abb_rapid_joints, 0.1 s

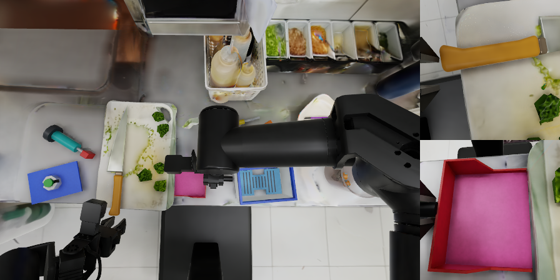R joints -84 -13 112 -100 -87 70 7, 263 -25 33, -26 -2 -97, 97 -3 -26, 18. L joints -11 94 -79 -147 91 13 50, 123 277 28, 21 -4 -98, -18 -98 0, 28. Camera 293 -6 707, 14 -1 -99, 0 -100 1
T_ROB_R: MoveAbsJ [-84.1,-13.0,111.9,-100.5,-86.6,70.0,7.1], vmax, fine, tool0;
T_ROB_R: g_MoveTo 18.3;
T_ROB_L: MoveAbsJ [-11.2,94.4,-78.7,-146.8,90.7,12.7,50.3], vmax, fine, tool0;
T_ROB_L: g_MoveTo 28.2;

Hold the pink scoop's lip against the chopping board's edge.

T_ROB_R: g_MoveTo 0.0;
T_ROB_L: MoveAbsJ [-12.3,96.0,-77.4,-148.1,92.8,13.8,50.2], vmax, fine, tool0;
T_ROB_L: g_MoveTo 41.7;
